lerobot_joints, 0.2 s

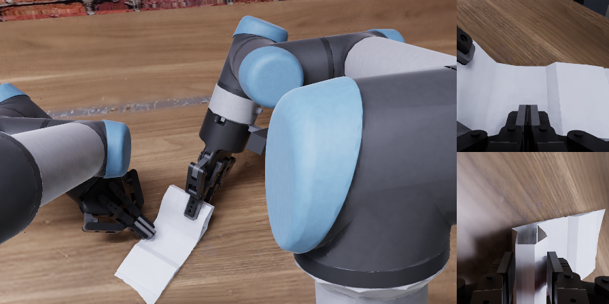R joints -179 -54 92 -93 -64 122, 509 2 41, -52 43 -74, -57 47 68, 23. L joints -192 -51 99 -103 -138 134, 492 92 23, -54 -65 -54, -77 64 0, 1. Camera 9 32 888, 57 -9 -81, -16 -99 0
{"right_j1.pos": -179.0, "right_j2.pos": -54.2, "right_j3.pos": 92.1, "right_j4.pos": -93.1, "right_j5.pos": -63.9, "right_j6.pos": 122.3, "right_grip.pos": 28, "left_j1.pos": -192.3, "left_j2.pos": -51.1, "left_j3.pos": 99.4, "left_j4.pos": -102.9, "left_j5.pos": -138.0, "left_j6.pos": 133.9, "left_grip.pos": 1}

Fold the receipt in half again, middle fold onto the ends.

{"right_j1.pos": -180.1, "right_j2.pos": -52.0, "right_j3.pos": 88.6, "right_j4.pos": -86.1, "right_j5.pos": -61.8, "right_j6.pos": 119.1, "right_grip.pos": 7, "left_j1.pos": -192.3, "left_j2.pos": -50.9, "left_j3.pos": 99.4, "left_j4.pos": -102.9, "left_j5.pos": -138.0, "left_j6.pos": 133.9, "left_grip.pos": 0}
